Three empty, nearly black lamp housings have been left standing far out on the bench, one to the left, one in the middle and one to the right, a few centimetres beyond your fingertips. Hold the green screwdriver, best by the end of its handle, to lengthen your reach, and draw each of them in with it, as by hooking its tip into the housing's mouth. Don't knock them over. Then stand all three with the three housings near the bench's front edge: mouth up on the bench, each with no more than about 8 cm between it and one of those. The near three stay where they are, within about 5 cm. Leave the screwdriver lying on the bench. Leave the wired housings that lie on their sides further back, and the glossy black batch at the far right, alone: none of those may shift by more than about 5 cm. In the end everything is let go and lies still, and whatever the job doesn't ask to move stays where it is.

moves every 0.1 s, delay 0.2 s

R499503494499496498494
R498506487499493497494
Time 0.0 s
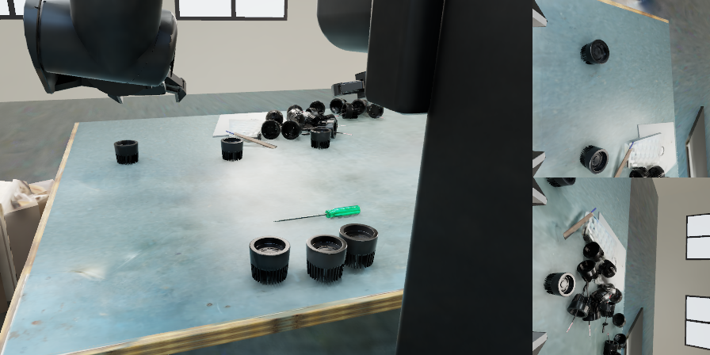C520 R549545524461529587591499541107e598508395 L439546489490560579599499513107e463508365

R499511478498488495490
R497515471497485493493e538492500
R499516470497484492491e540490502
R497517468497482491494
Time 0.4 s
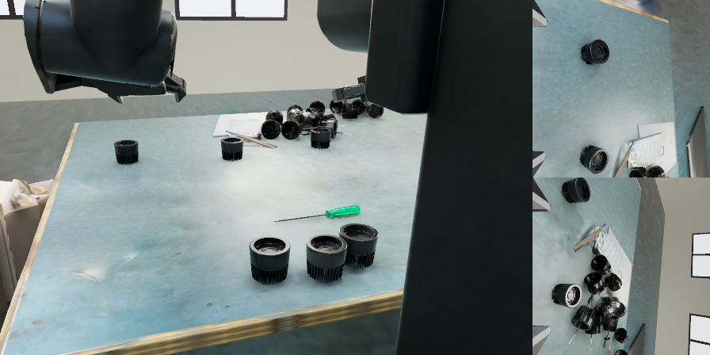C520 R548547518452533581585496552098e603507394 L439546489490560579599499513107e463508365

R496517467496483492490
R497516468497483492493
R497516468497483492490
R498516468497483492493
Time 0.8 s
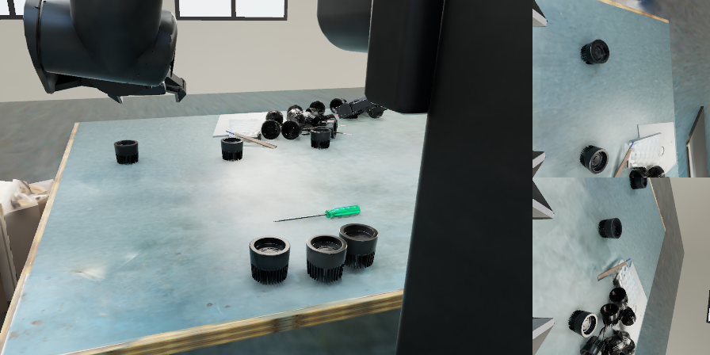C520 R546553505438543566569490572088e616504395 L439546489490560579599499513107e463508365

R498515468497483492490
R498515469497483492493
R497515468496483492491
R497515469496482492494
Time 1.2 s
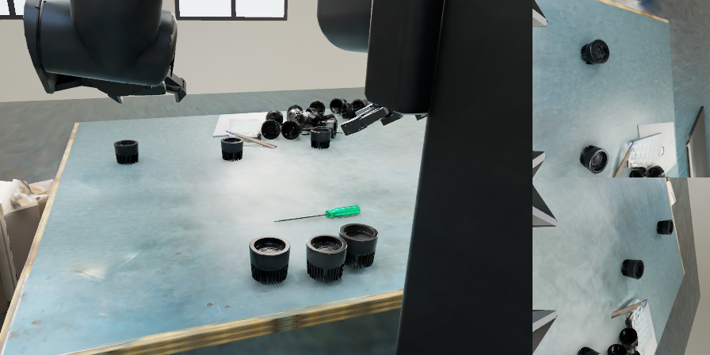C520 R545559493429553547548488587078e623500396 L439546489490560579599499513107e463508365

R497514470497482493500
R498514470498483493500
R498515470497484492500
R498515470497483492500
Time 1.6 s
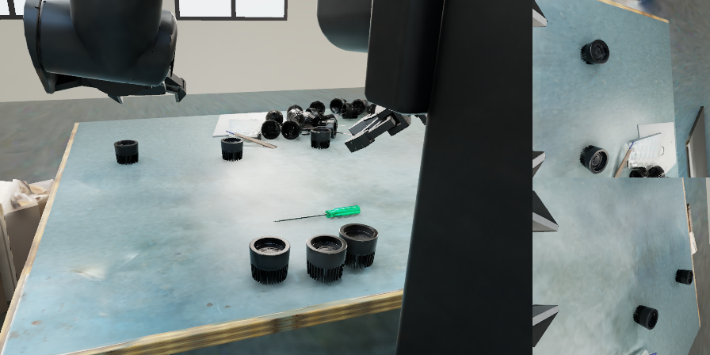C520 R543565480426562526524489596071e628497399 L439546489490560579599499513107e463508365

R497514470497483493500
R498515470497483493500
R499509483498490495500
R500507486499491496500
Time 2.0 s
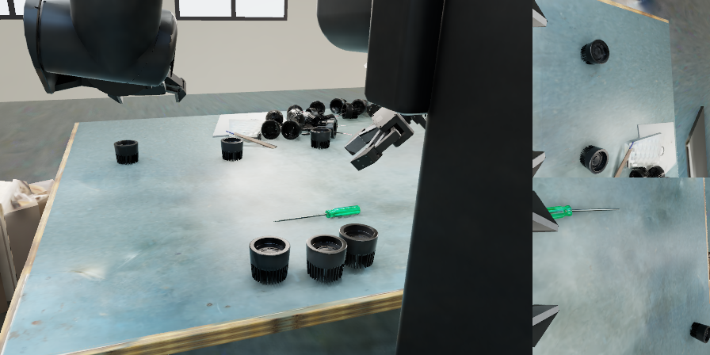C520 R542571467429570505499492600071e629495403 L439546489490560579599499513107e463508365

R500508482498489495500
R499510481498490495500
R499506490499494497500
R500504492499495498500
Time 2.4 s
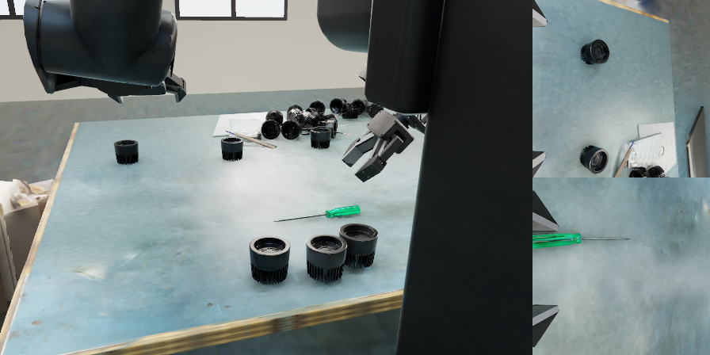C520 R541575460434575493484495599071e628495405 L439546489490560579599499513107e463508365

R500504491499495498500
R500505490499495498500
R500505492499495498500
R500504493499495498500
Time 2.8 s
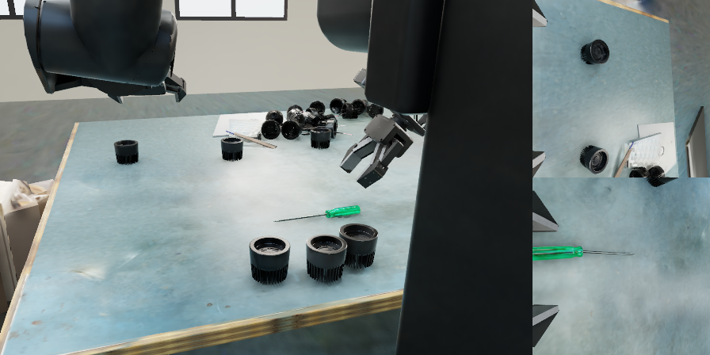C520 R541576456437577487476497597071e628495407 L439546489490560579599499513107e463508365

R499503493500496498500
R498503492500496498500
R498503493499497499500
R499501497
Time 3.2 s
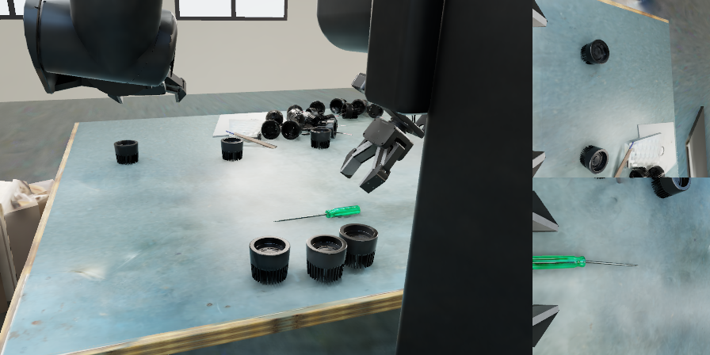C520 R541578453441579482470499595071e627495408 L439546489490560579599499513107e463508365

hold
hold
hold
R499510498500499500482
R498518498500499500482
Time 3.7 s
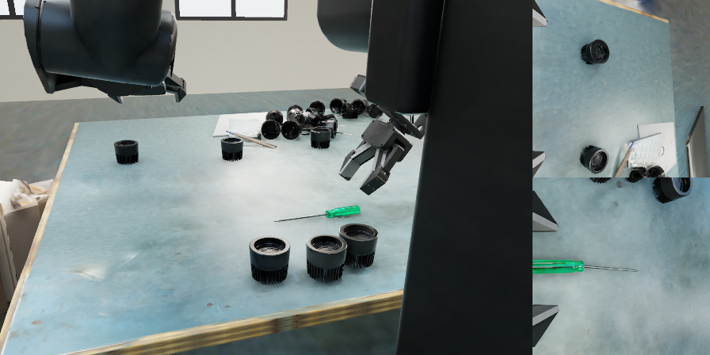C520 R541578452441579481469500595071e626495408 L439546489490560579599499513107e463508365

R497519498500500499487
R498514500
R498511500500500500482
R499509500500500500482
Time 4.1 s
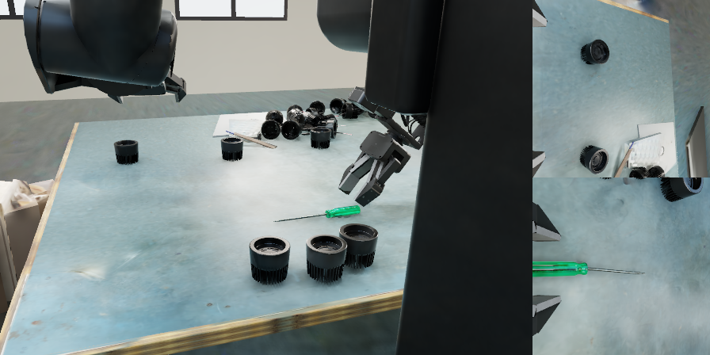C520 R540584451442579480468500595054e624497409 L439546489490560579599499513107e463508365

R499508500500500500488
R499508500
R499508500
R499507500
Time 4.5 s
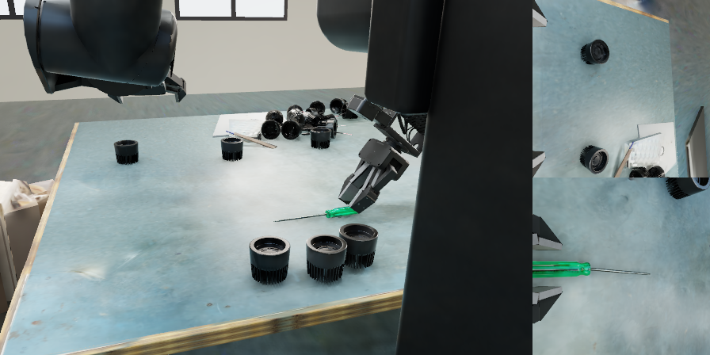C520 R540588451442579480468500595037e621498409 L439546489490560579599499513107e463508365

R500505501
R500503501500500500463
R499501501500500500463
R499500500500500500475
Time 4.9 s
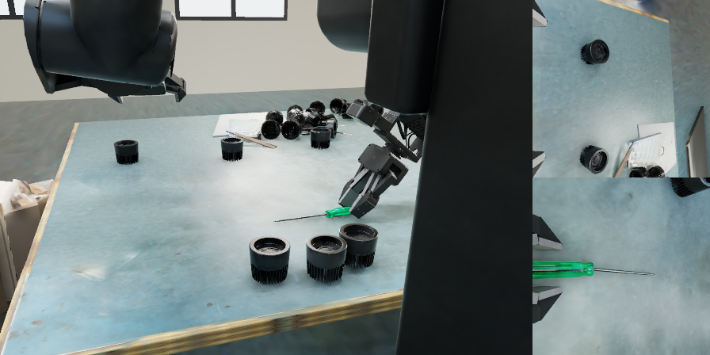C520 R540590451442579480468500595031e620498409 L439546489490560579599499513107e463508365

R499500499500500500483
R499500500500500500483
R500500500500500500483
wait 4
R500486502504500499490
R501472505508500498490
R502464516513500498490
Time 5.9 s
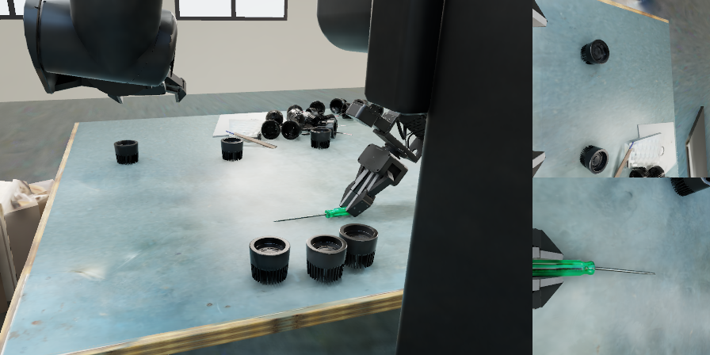C520 R540589451442579481468500595017e620498409 L439546489490560579599499513107e463508365

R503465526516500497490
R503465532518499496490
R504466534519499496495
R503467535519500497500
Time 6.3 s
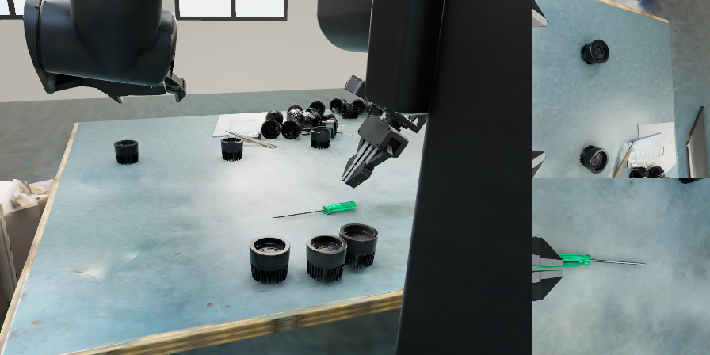C520 R541577459446584496467483593002e628494408 L439546489490560579599499513107e463508365

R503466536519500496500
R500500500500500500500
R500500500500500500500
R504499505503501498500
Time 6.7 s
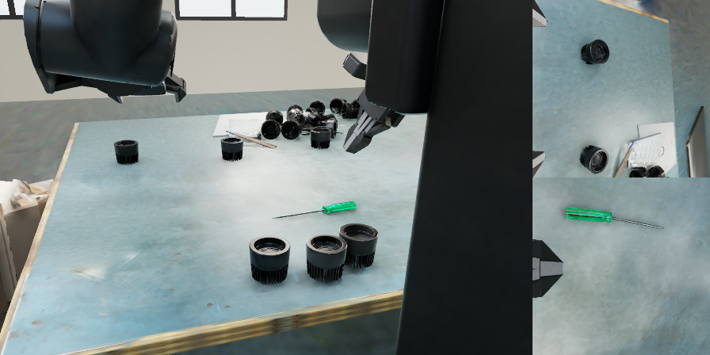C520 R542565471451586515465465587000e632491410 L439546489490560579599499513107e463508365

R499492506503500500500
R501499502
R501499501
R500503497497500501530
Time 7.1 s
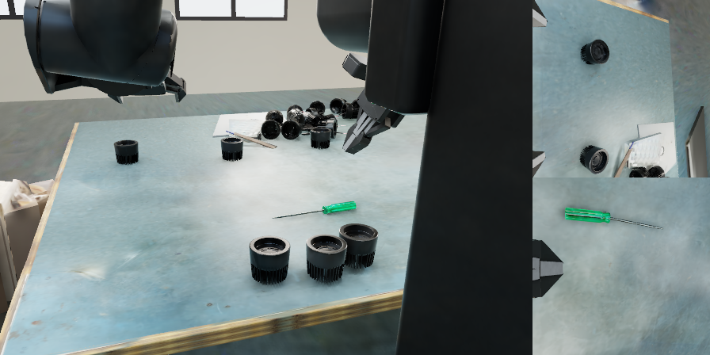C520 R542566471452586516465464587000e632491410 L439546489490560579599499513107e463508365

R499507493493499501530
R499513487488499502540
R496515484485499504537
R497516484485500503526
R497513487487500503513
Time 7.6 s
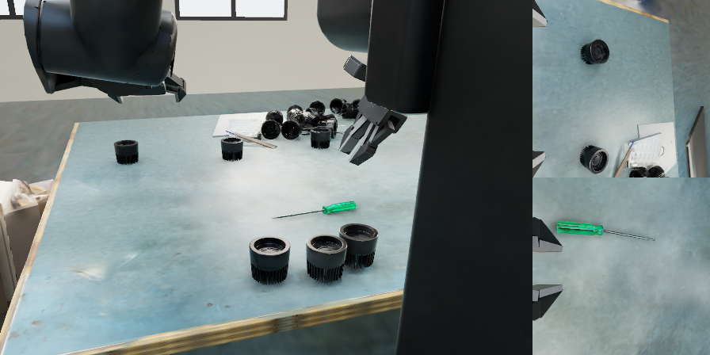C520 R541569466449586504465474590040e630492410 L439546489490560579599499513107e463508365

R497510489490499503500
R499506495494500501500
R498505495495500501500
R497505493495499502500
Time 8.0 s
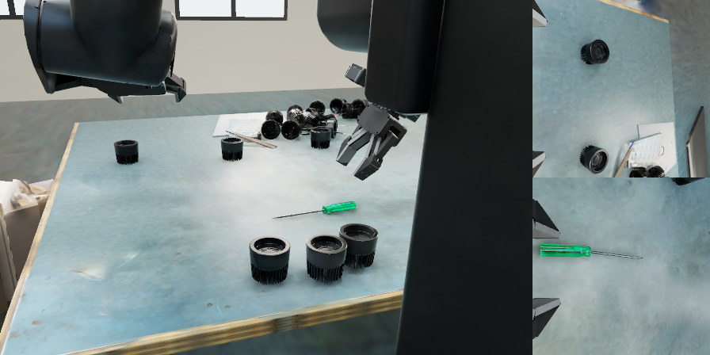C520 R541574461445583490465488593059e627493411 L439546489490560579599499513107e463508365

R499506493495499501500
R499505494495500501500
R498505494495500501500
R498505494495500501500
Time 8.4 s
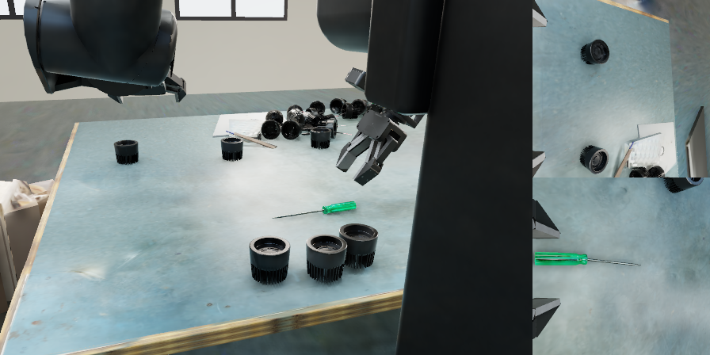C520 R540576459444581484465494593059e625494412 L439546489490560579599499513107e463508365

R498504495495500501500
R498502497
R499500499
R499500499
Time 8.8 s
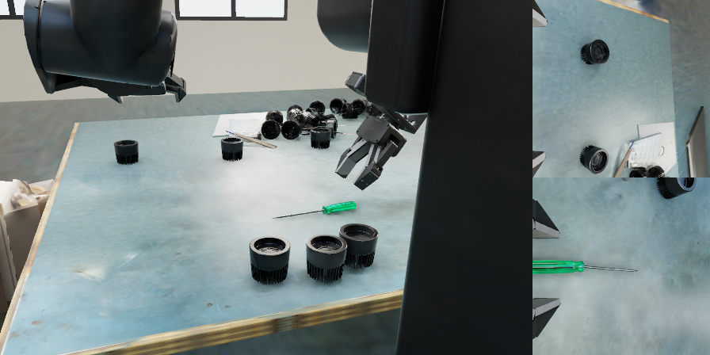C520 R540578457443579479465499594059e624495412 L439546489490560579599499513107e463508365

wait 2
R498509498500499500492
R498517498500499501492
R499515499500500500494
R500513501500500500490
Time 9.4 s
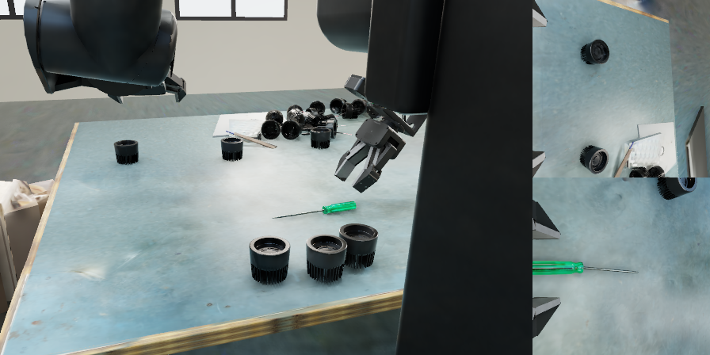C520 R539580456442579478464500593055e622496412 L439546489490560579599499513107e463508365

R498512501500500500491
R500512500500500500494
R499508500
R500508501500500500491
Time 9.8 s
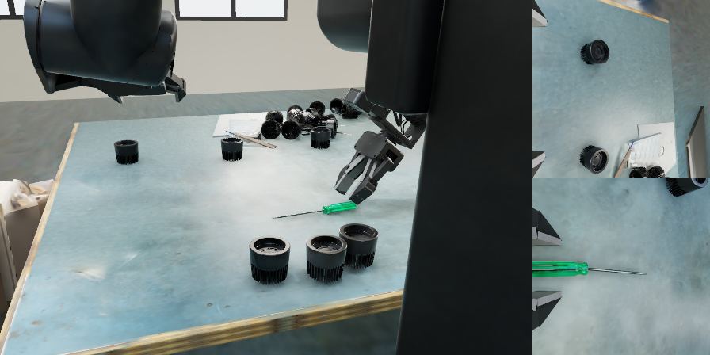C520 R539585456442579478464500593045e619497413 L439546489490560579599499513107e463508365

R499507501500500500491
R500507501500500499494
R500507501
R499507501
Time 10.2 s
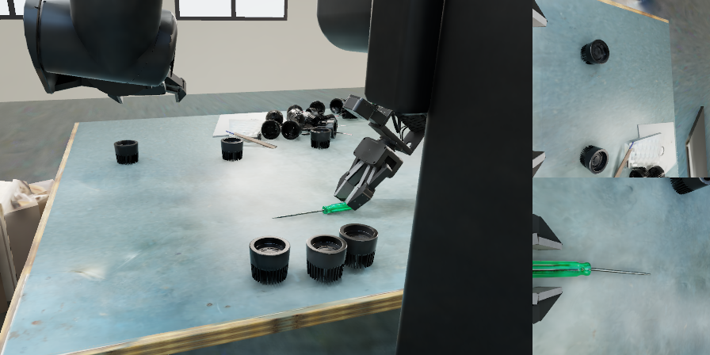C520 R539589456442579477464500593037e617498414 L439546489490560579599499513107e463508365

R499504500500500500463
R500501500500500500463
R500500500500500500475
R500501500500500500483
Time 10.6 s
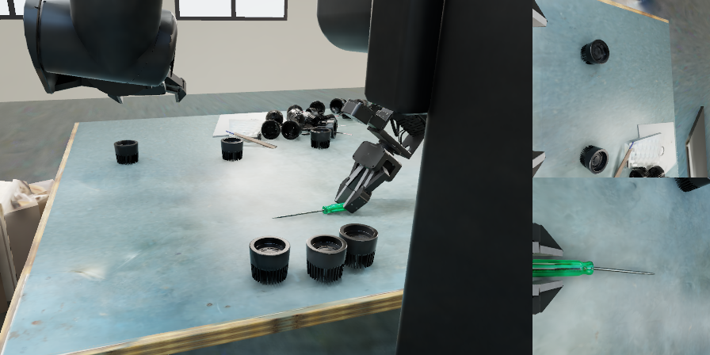C520 R539590456443579477464500593025e615498414 L439546489490560579599499513107e463508365

R500501500500500500483
R501501500500501500483
hold
hold
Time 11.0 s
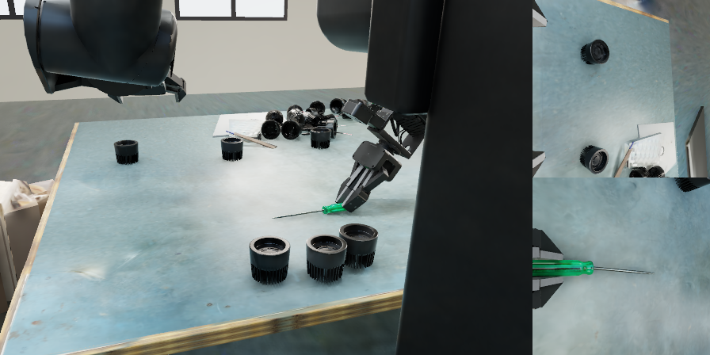C520 R539590456442579477464500593017e615498414 L439546489490560579599499513107e463508365

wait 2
R501486502504500499490
R501472505508500498490
R501464516513500498490
R503464525517500497490
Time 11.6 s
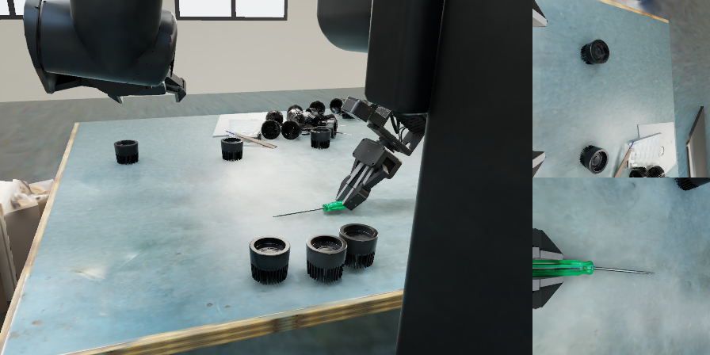C520 R539587457444580480464498593017e618498413 L439546489490560579599499513107e463508365

R503464530519500497490
R503465532519500497490
R503466533518500497490
R503466533519500497490
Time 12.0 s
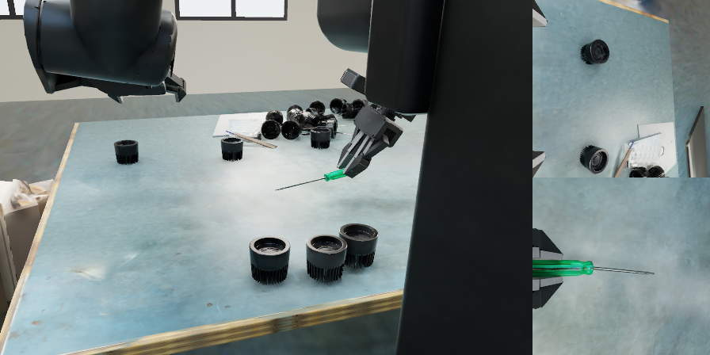C520 R540574467448586501464477591017e626493412 L439546489490560579599499513107e463508365

R503466534519500496490
R503465534519500496490
R503467537519498496490
R503471537518497494490
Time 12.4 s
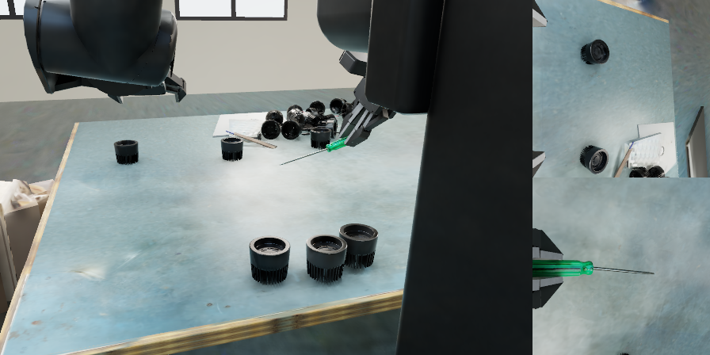C520 R542561481454586524462457582017e630490414 L439546489490560579599499513107e463508365

R503476537516497493490
R502480535514496494490
R503486528511497495490
R504489529510497494490
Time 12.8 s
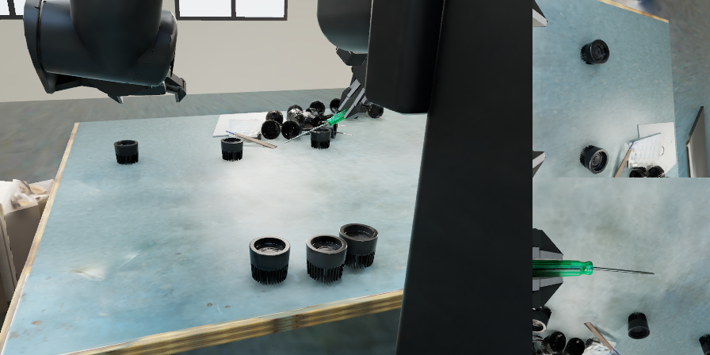C520 R544551495460581543455442568017e630488418 L439546489490560579599499513107e463508365

R503490533511495492490
R502490530509496493490
R501492530509495493490
R502494533510494491490
